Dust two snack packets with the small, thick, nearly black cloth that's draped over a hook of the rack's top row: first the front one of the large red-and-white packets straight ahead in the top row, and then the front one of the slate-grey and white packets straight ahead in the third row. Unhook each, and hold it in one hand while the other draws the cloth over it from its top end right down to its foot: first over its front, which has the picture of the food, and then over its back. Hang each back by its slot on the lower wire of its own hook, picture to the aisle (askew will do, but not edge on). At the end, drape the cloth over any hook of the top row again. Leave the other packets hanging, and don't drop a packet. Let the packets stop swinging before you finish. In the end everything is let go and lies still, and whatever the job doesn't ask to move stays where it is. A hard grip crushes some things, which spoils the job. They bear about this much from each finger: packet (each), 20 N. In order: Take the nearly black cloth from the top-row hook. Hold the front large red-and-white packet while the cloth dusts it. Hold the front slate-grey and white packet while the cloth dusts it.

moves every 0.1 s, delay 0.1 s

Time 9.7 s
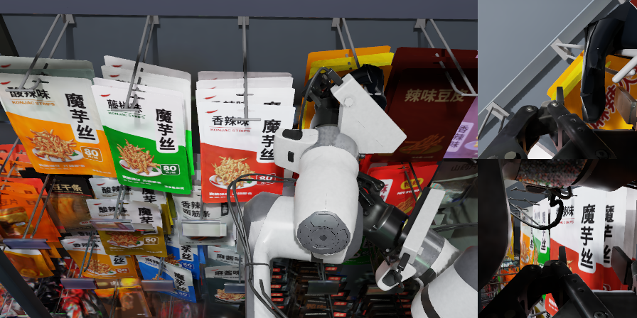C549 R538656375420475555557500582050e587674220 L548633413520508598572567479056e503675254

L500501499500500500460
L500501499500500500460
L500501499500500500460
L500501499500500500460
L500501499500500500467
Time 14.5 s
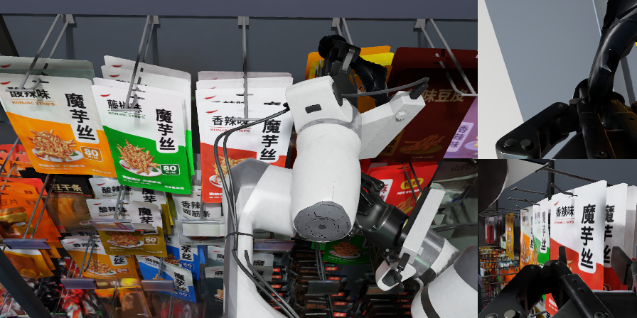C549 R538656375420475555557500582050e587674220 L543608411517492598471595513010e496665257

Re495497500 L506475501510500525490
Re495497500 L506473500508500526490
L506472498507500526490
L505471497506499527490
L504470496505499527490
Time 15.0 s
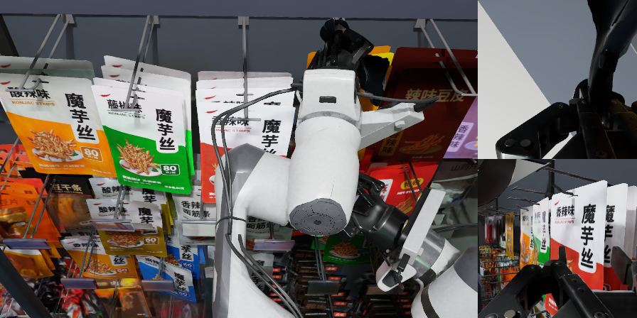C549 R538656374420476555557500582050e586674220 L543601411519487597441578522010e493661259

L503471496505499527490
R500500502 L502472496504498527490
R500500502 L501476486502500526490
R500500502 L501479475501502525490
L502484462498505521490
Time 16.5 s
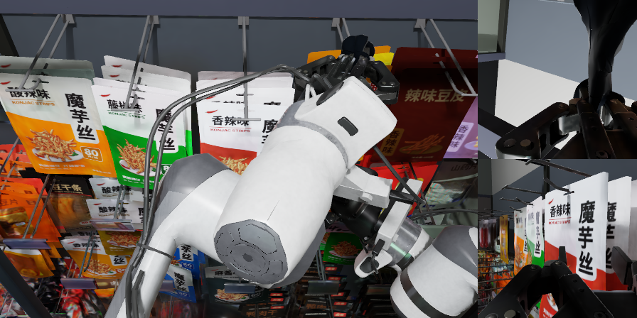C549 R530656382422474557559501581050e587665228 L544589375545505589412517544010e455648242

R480501531500503497500 L471494462499505509490
R482501526500503497500 L461495472500505505490
R484500522500502497500 L454495480501506502490
R485499519 L448496484501506501490
R486499514500501498500 L445495484500508500490
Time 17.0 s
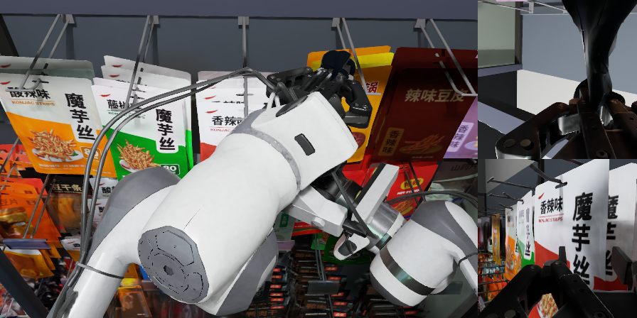C549 R523657391423474558560500580050e587658237 L534588366554510584416508553010e440649238

R486499509499500498500 L443494483501508499490
R487499506499499498500 L444494481500509499490
R490498498500496499500 L443495480500509499490
R492498492500494499500 L443494479500510499490
R494497487500492499500 L443493478500510499490
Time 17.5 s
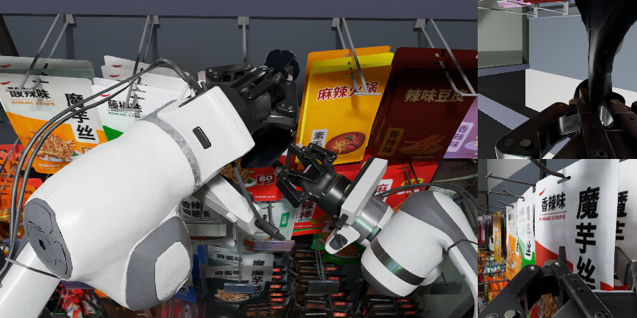C549 R519657393421475557558500581050e587655241 L516588365563510577422505563010e423650239

R496498484500491500500 L442493478501510499490
R497497484500490500500 L441493478501510499490
R497496483500490500500 L442493478501510499490
R495496487499491500500 L441493478500510499490
R494496492499491501500 L441492477500511499490
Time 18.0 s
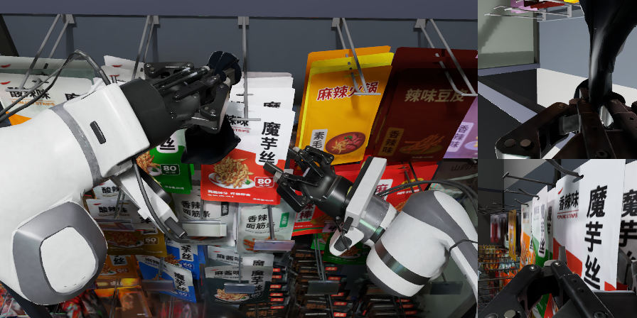C549 R518658390417476549551499586050e588655242 L499588363572511569431502572010e406656240

R492496496499492501500 L441491477500511498490
R490497502499492500500 L441489478501511498490
R489498508499492500500 L440488478501511498490
R488499511499492499500 L443486479501510498490
R490500511499493499500 L454486481500508498490
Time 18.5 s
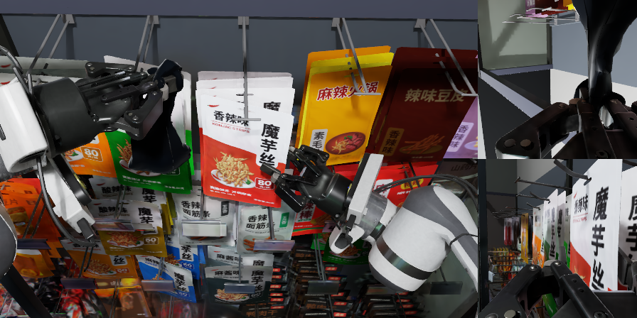C549 R516657389414474543545500590050e590654245 L482589360580512559441500581010e394662243

R491500511499494498500 L458486482500507498490
R492500509500495498500 L462486483500506498490
R493500507500495498500 L463486485500505498490
R493500506500496499500 L464486486500504497490
R494500505500496499500 L466487486499503497490
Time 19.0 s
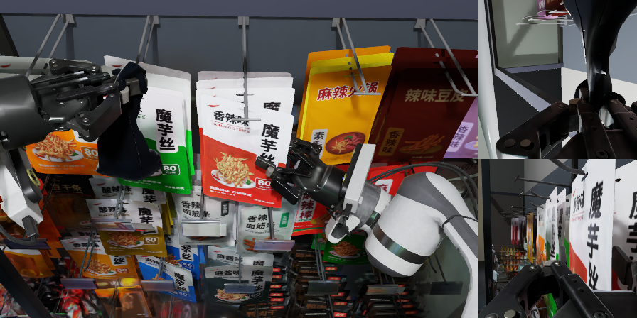C549 R513657392412475539540500591050e589651251 L472588358585512551448499586010e388666246

R494499504500496499500 L469488486499502498490
R495499503500496499500 L470488486499502498490
R496499503500497499500 L471488487
R496499503500497499500 L471489488500502498490
R496499502500497499500 L471489488500502498490
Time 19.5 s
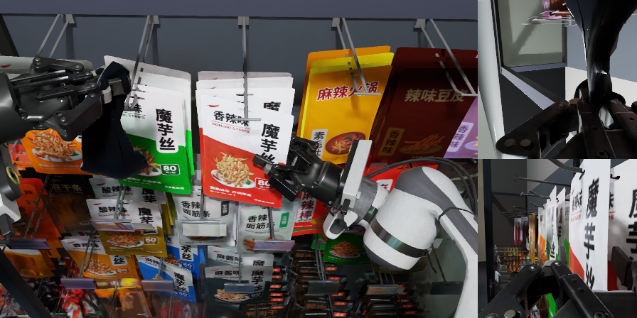C549 R512657394411475537539500592050e589650254 L468588357587512549451498587010e386667247

R496499501500497499500 L473489488
R497499501500497499500 L476489488
R497499500 L478490489
R497499500 L479490489
R498499499 L479491489
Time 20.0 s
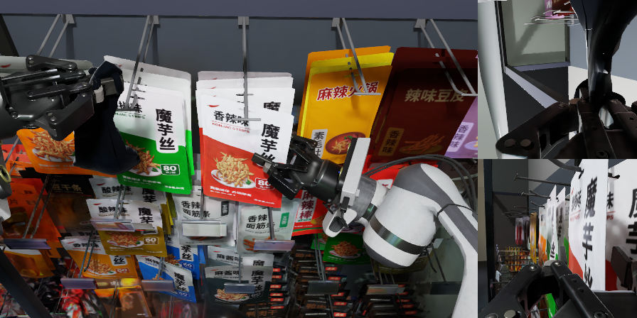C549 R511657394410475536537500593050e589649255 L466587357588512547453498588010e384668248

L481492491
L487496494
L493499498
hold
L502501502
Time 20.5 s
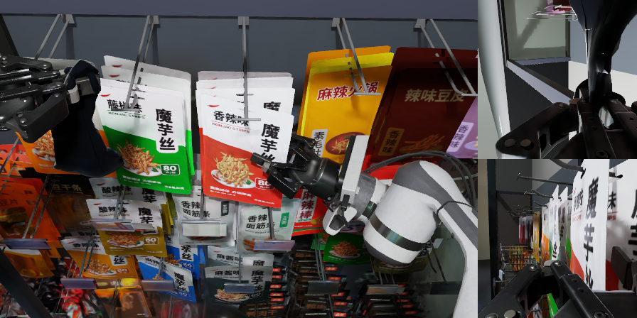C549 R511657394409475535536500593050e590650256 L460585354588510546453499588010e383669247

L502501502
L503500502
L503500501
L503500501
L502500501
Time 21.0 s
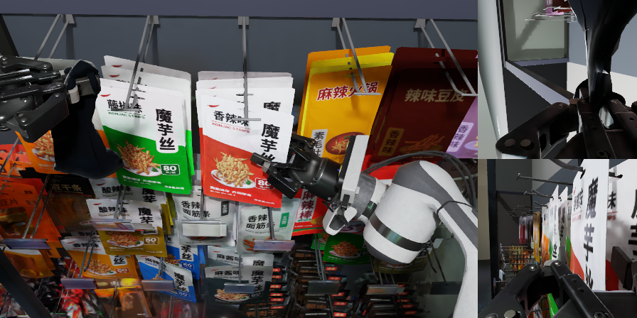C549 R511657394409475535536500593050e590650256 L460585354588510547453500588010e383669247

hold
hold
hold
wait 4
R499501499500500500460
R499501499500500500460
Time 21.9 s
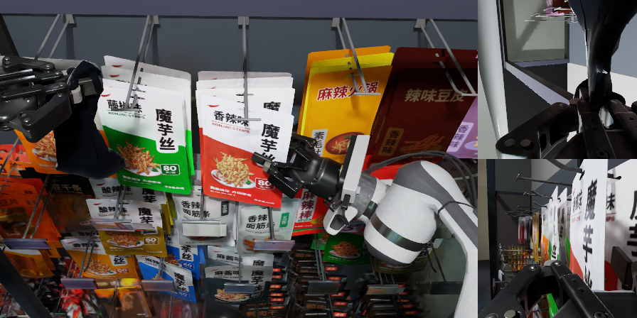C549 R511657394410475535536500593048e590650256 L461585354588511547453500588010e383669247

R499501499500500500461
R499501499500500500471
R499500500500500500480
R499500500500500500490
hold
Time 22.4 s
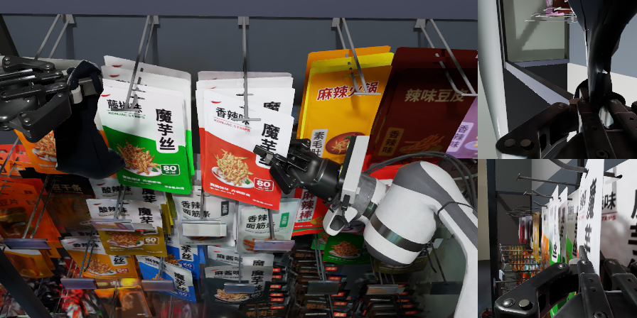C549 R511657394410475535536500593008e590650256 L461585354588511547453500588010e383669247

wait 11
R500497498501499499500
R500495496501497498500
R500495490498493499500
R501494485495490500500
R501494480492488502500
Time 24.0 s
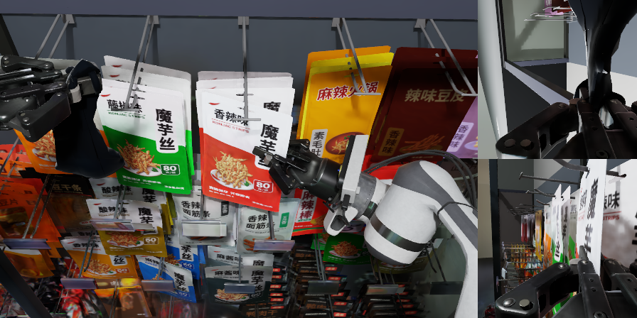C549 R510657393408477533534501594008e591650256 L461585354588510547453500588010e384669247

R502494479491487503500
R504493479492489503500
R505493480493490503500
R505492481494492503500
R505492482495494502500
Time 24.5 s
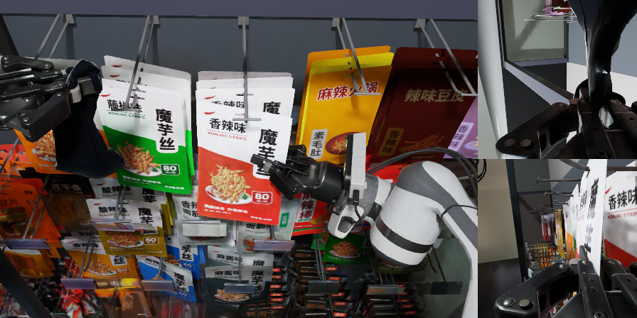C549 R509656387405478524522512597008e592651254 L461585354588510547453500588010e384669247

R505492482495495502500
R505493481496495502500
R505493480496495502500
R505494479496496501500
R504494479496496501500
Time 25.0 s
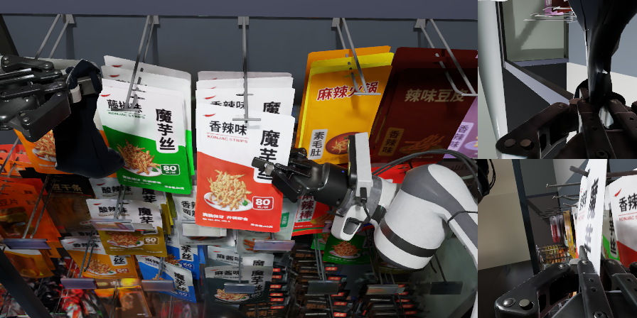C549 R510654383405478522518518597008e593653252 L461585354588510547453500588010e384669247

R504494479496496501500
R504495479496496501500 L509501497
R504497480497496501500 L518501494
R505498479498496500500 L525502492500501499490
R505499478498496500500 L529503492
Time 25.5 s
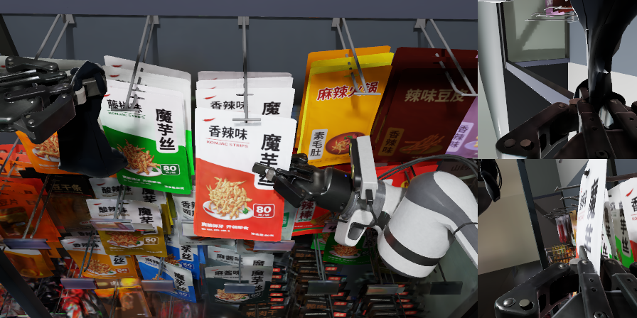C549 R510652378405478520515523596008e594656247 L463585353588510547453498588010e384669247

R505500475499495500500 L529504492
R505502473499494501500 L529503491499502498490
R500507464495493501500 L527503490499502497490
R494511457490492501500 L524502490498502497490
R492511455488492500500 L520502491498502497490
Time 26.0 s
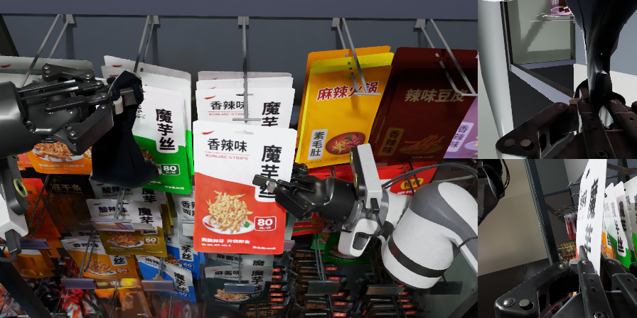C549 R509653371404478516510526596008e595659243 L474586350588511547453497588010e385668246

R490511451486491500500 L520501491498502497490
R489510449484491501500 L521501491499502497490
R491508456486492501500 L519501492499501497490
R489502459485492500500 L521501492499502497490
R488495462482492499500 L523501491498502497490
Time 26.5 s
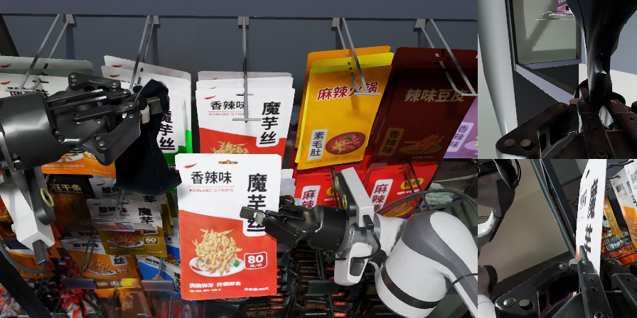C549 R503657356402481510501543590008e594665233 L482586348588510546454497589010e386667246

R491493472486494499500 L518501493498502498490
R491490475486494499500 L511500494498501498490
R492490479486494500500 L505499496498501498490
R491489481486494500500 L501499497499501497490
R495491486490496500500 L500499497499501497490
